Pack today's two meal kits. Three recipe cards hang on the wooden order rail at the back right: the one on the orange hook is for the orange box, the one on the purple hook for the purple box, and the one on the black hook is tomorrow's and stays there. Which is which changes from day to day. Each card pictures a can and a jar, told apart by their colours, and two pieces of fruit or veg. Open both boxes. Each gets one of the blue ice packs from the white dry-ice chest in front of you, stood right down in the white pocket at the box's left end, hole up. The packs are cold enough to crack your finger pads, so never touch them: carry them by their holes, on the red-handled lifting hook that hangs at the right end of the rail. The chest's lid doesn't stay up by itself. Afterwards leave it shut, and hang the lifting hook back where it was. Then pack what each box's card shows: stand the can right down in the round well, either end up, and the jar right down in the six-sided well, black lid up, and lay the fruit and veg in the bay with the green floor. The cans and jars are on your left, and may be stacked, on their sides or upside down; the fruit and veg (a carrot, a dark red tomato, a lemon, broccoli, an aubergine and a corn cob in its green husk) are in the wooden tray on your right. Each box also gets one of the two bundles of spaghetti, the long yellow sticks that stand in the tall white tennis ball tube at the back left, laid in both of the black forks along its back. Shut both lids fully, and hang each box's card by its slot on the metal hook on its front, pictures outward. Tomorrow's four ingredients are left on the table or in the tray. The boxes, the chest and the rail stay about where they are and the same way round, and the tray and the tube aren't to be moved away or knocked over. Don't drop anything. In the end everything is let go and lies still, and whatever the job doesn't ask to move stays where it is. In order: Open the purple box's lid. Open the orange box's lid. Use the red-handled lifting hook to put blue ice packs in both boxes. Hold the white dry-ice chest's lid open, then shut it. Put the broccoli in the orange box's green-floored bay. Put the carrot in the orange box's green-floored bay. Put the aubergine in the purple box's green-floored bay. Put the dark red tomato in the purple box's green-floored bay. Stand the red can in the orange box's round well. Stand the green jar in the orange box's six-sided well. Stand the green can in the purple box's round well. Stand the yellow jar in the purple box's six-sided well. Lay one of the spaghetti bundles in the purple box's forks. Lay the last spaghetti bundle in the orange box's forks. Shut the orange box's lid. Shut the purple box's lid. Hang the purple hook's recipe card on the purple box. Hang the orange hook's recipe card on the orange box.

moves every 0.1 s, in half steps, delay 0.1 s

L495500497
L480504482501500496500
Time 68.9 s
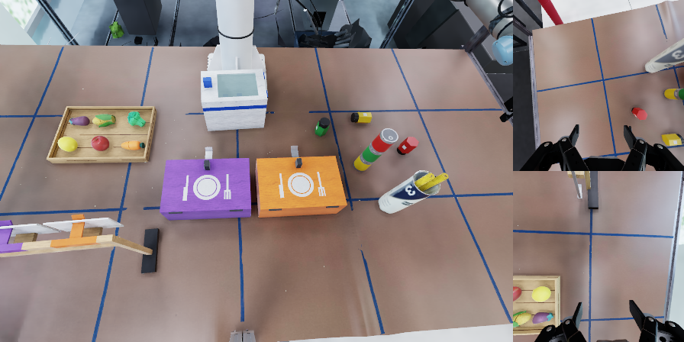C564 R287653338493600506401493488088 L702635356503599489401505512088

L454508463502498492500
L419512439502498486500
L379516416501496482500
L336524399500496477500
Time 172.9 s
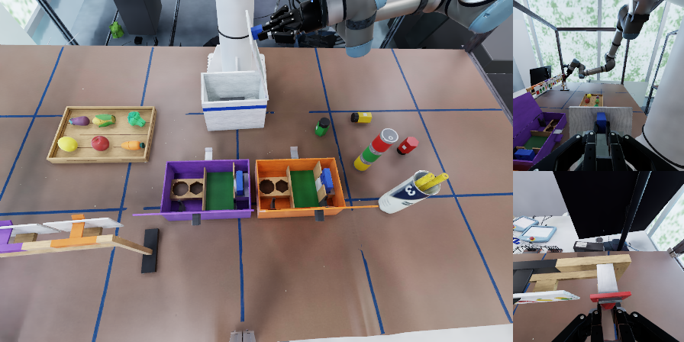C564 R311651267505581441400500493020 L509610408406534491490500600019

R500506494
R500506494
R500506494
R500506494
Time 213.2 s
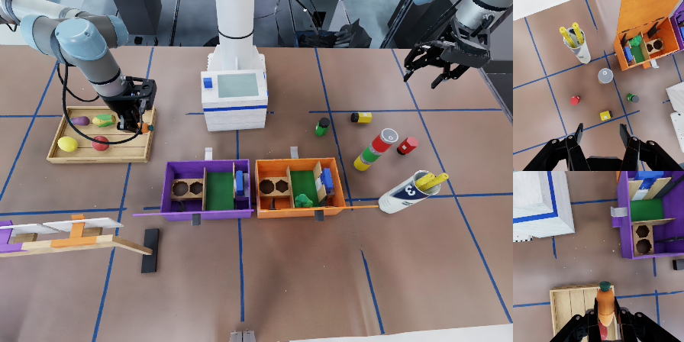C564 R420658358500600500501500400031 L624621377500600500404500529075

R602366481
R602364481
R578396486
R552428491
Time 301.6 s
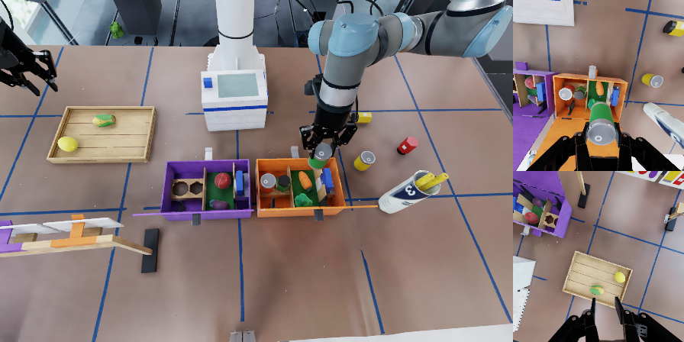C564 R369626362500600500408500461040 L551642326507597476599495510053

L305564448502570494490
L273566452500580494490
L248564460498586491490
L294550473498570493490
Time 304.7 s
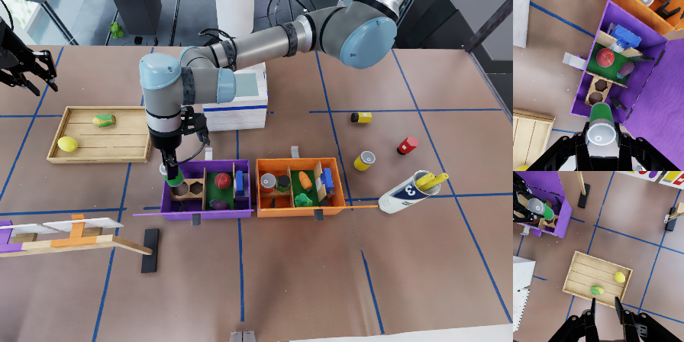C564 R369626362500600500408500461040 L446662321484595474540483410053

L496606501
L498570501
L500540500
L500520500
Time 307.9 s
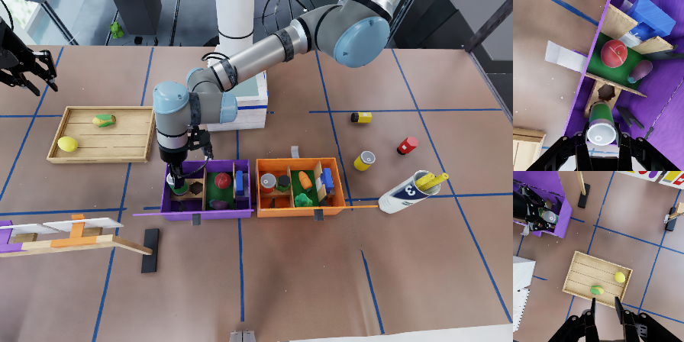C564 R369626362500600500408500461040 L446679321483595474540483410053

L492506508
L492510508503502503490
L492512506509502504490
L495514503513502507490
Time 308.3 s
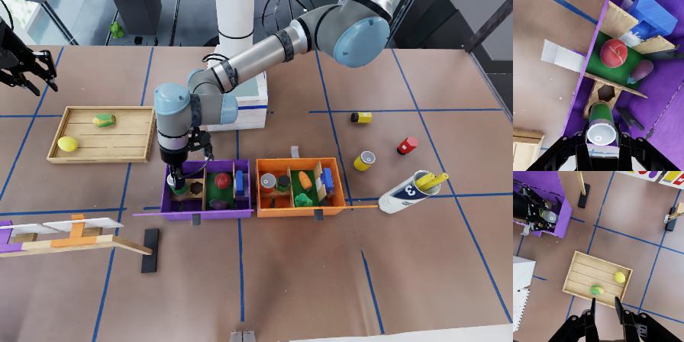C564 R369626362500600500408500461040 L446679320483595474540483410053

L498512499517500507490
L502508494516500508490
L498504493516500508490
L498502493514500508490
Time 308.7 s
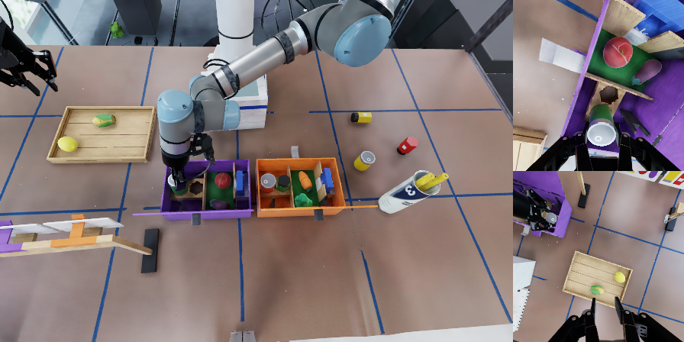C564 R369626362500600500408500461040 L446682321480596480540489409053

L498502493513500506490
L498500493511500505490
L497500495511500505490
L497500495509500504490
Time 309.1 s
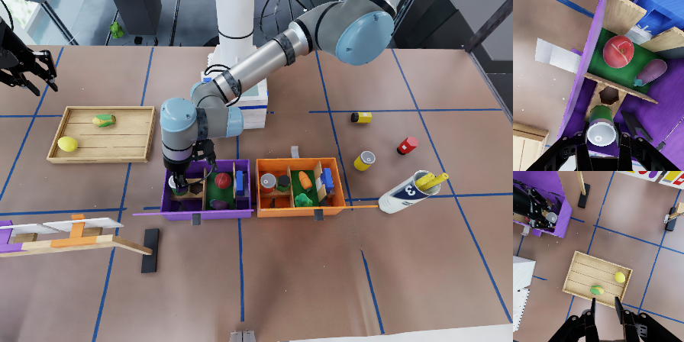C564 R369626362500600500408500461040 L446683320478597486540496408053

L497500497507500504490
L497502497
L497502497
L496502499
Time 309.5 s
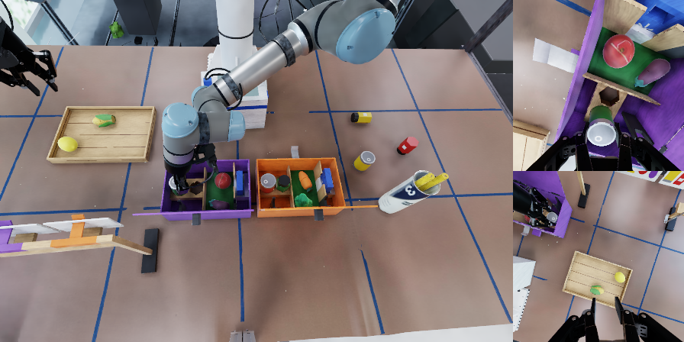C564 R369626362500600500408500461040 L447683320476597489540499408053

L496502499
L496504499
L496504499
L496504499
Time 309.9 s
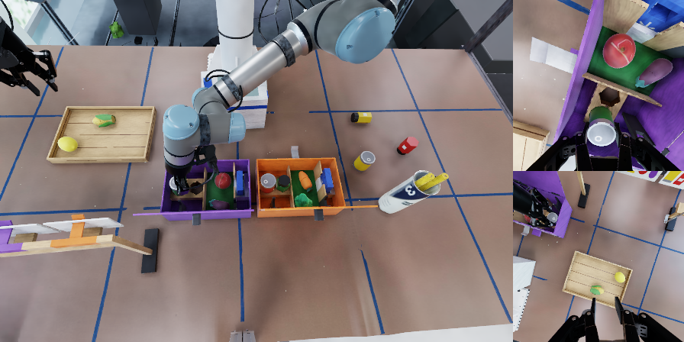C564 R369626362500600500408500461040 L447684320476597490540500408053

L494502498
L496500501
L496500501
hold
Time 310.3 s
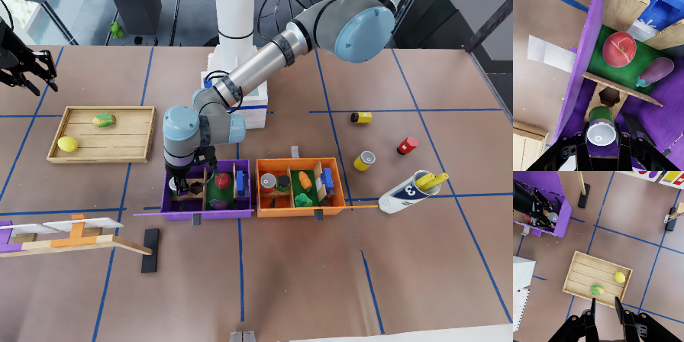C564 R369626362500600500408500461040 L446685319476596490540500408053

hold
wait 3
L498498501500500500514
L498498501500500500507
L498496501500500500507
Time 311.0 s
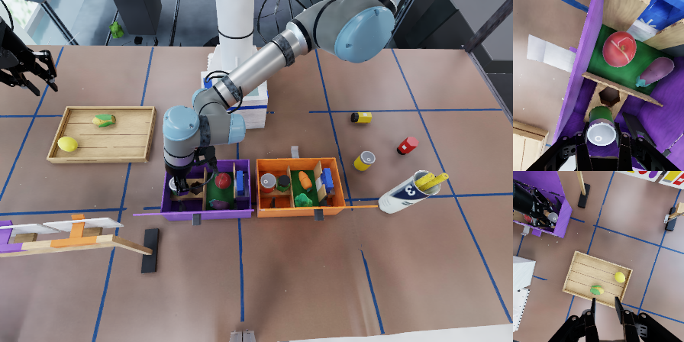C564 R369626362500600500408500461040 L446685319476596490540500408053

L498496501500500500507
L498458501500500500507
L498420501
L505404503
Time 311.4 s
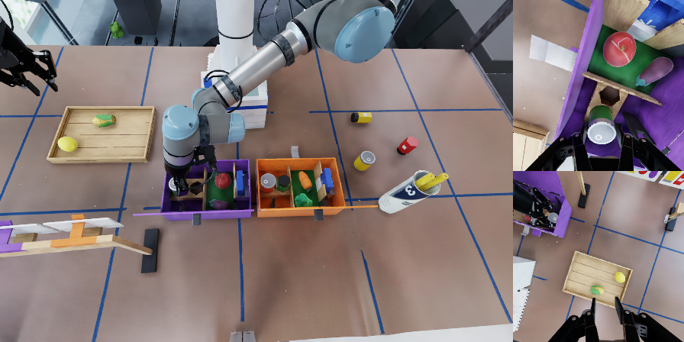C564 R369626362500600500408500461040 L446683319476596490540500408060

L513396507
L534390521500500500514
L555384533500500500514
L572376542500500500514
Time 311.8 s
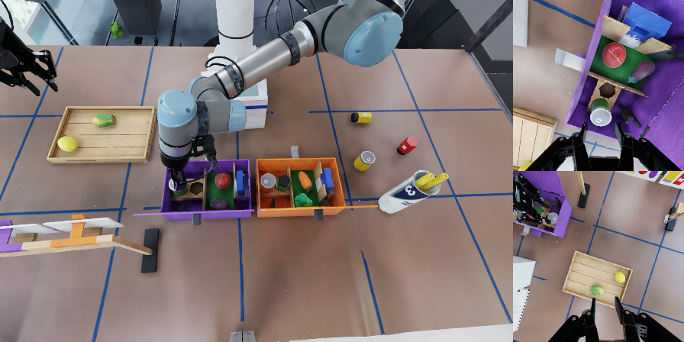C564 R369626362500600500408500461040 L448671320476596489540500408060

L583370547500500500514
L590368551500500500508
L591366553
L593366554
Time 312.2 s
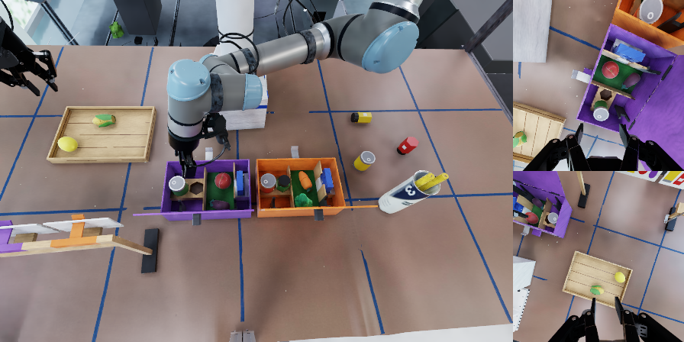C564 R369626362500600500408500461040 L457656325476596489540500408074

L593366554
L593366554
L593366554
L593366554
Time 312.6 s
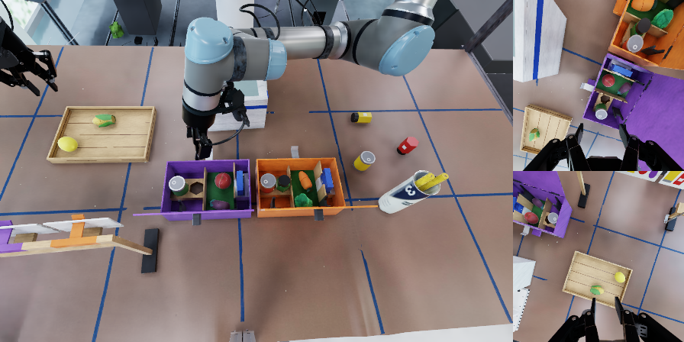C564 R369626362500600500408500461040 L468640331476596489540500408074

L593366554
L572398542
L548430529
L528460518
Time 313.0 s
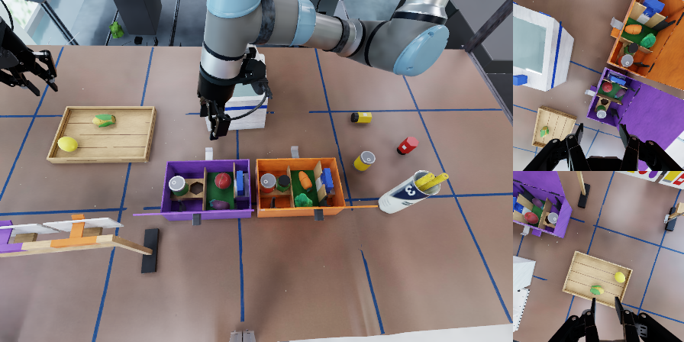C564 R369626362500600500408500461040 L478625337476596489540500408074

L514480510
L507490506
L503496503
hold
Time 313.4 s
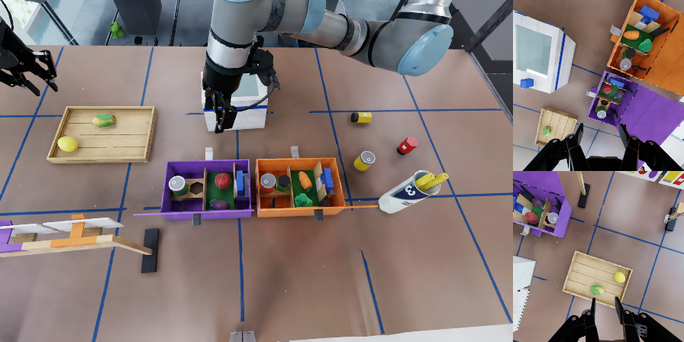C564 R369626362500600500408500461040 L481622338476596489540500408074

hold
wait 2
L511520507501498496500
L549568527505498483500
L610638560510498463500
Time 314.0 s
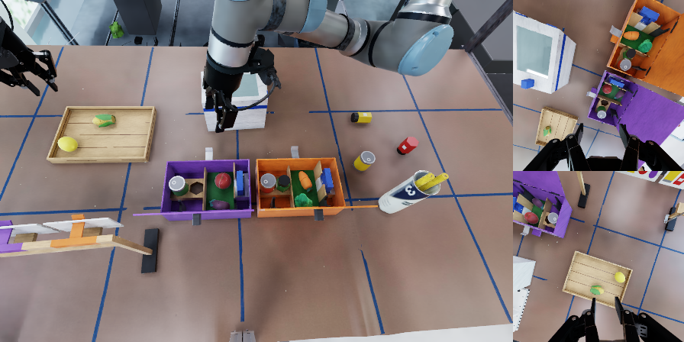C564 R369626362500600500408500461040 L482622338476597489540500408074

L686710609516498440500
L668684600514500446500
L630638580511500457500
L681658612515504444500
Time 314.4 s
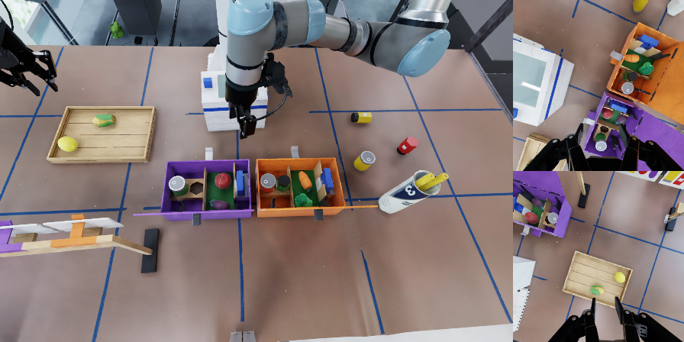C564 R369626362500600500408500461040 L498641347495600494541497409074

L642620589511504457500
L728660639518510432500
L685622613514510446500
L764638659520518423500
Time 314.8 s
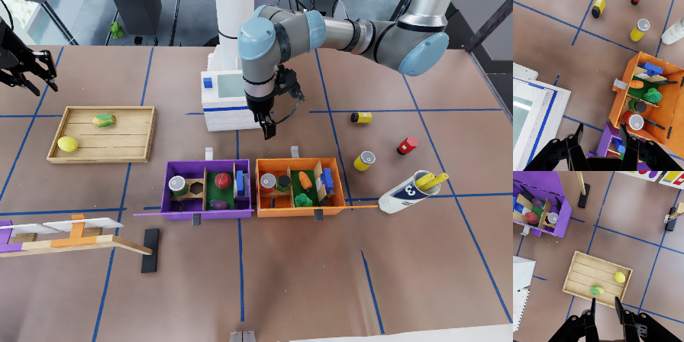C564 R369626362500600500408500461040 L518658359516599500539493408074

L709600626516514440500
L778596662523524421500
L715564625518520439500
L769548650524528424500
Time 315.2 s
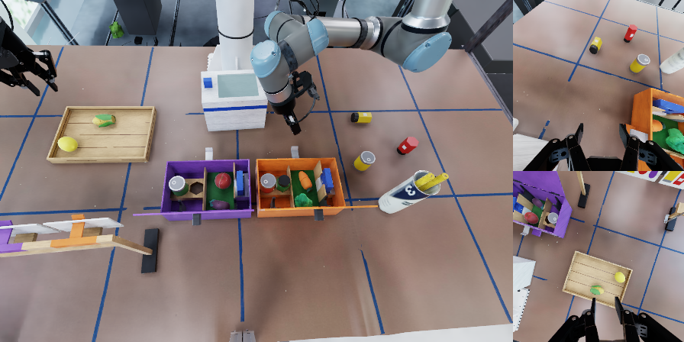C564 R369626362500600500408500461040 L547672376543590505530491405074

L704528612517522443500
L742508624523530429500
L751486622526534426500
L700482596520528441500
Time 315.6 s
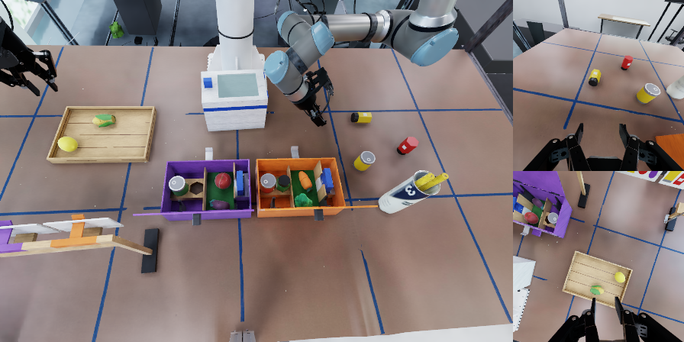C564 R369626362500600500408500461040 L576677391567574506518492402074

L687470584521528444500
L639470562516524457500
L595478542512516470500
L557484526507512481500
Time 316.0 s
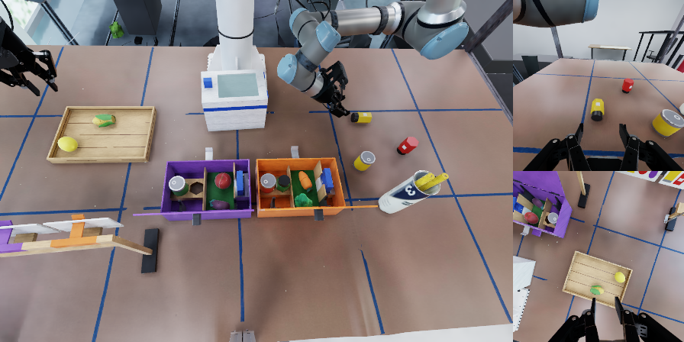C564 R369626362500600500408500461040 L599674402583555503505498400074

L529492514504506491500
L514496508501504496500
L505500503
hold
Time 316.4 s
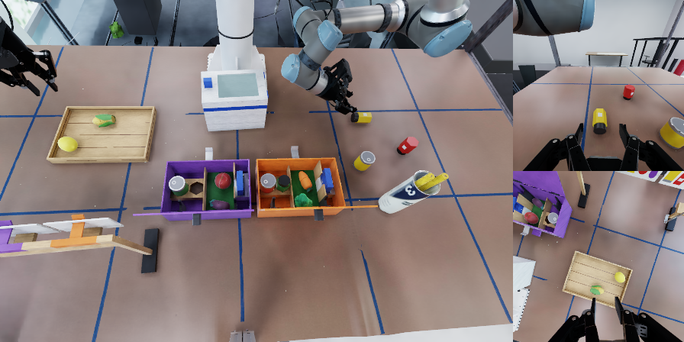C564 R369626362500600500408500461040 L605673404587550502502500400074

hold
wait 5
L502510501
L504522499
L508534500
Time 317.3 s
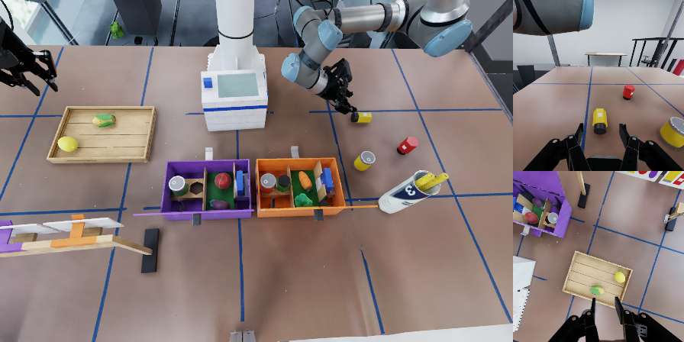C564 R369626362500600500408500461040 L605673404586550501501500400074

L510542501
L512546501
L512548501
L516548502
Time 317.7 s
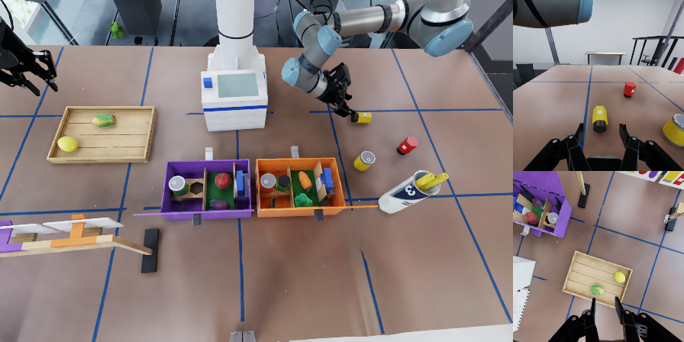C564 R369626362500600500408500461040 L605678404586550501501500400074

L520546501
L522546502
L520536501
L524534502
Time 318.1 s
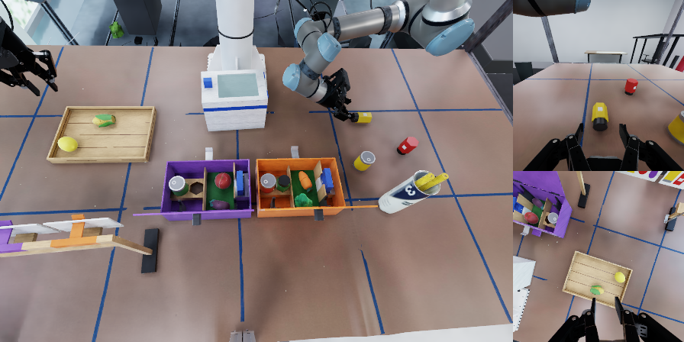C564 R369626362500600500408500461040 L607683404586550501501500400074

L528532503
L532534502
L534534503
L537536501
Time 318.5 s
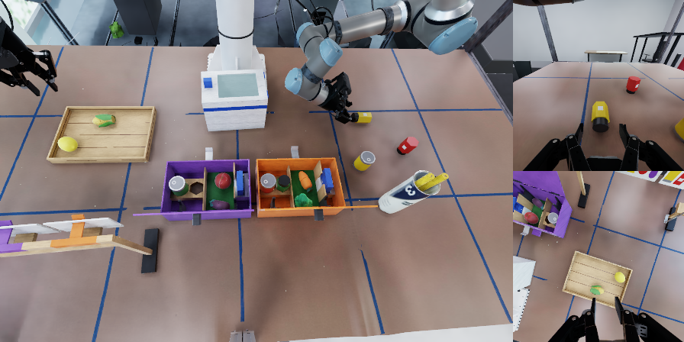C564 R369626362500600500408500461040 L610687404586550501501500400074

L537536501
L539536502
L535532501
L529526499
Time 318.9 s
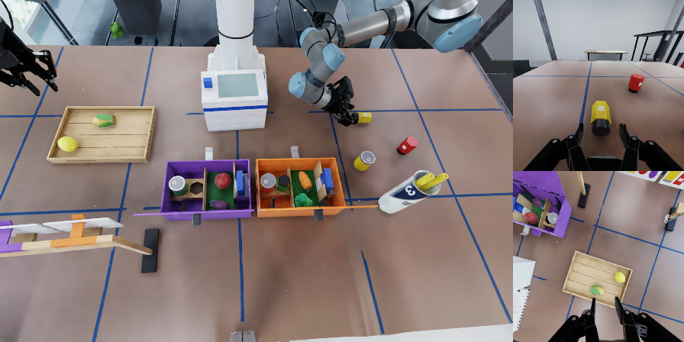C564 R369626362500600500408500461040 L614691405586550501501500400074

L525522500
L516514500501500498460
L513508499501500498460
L508502500501500498460
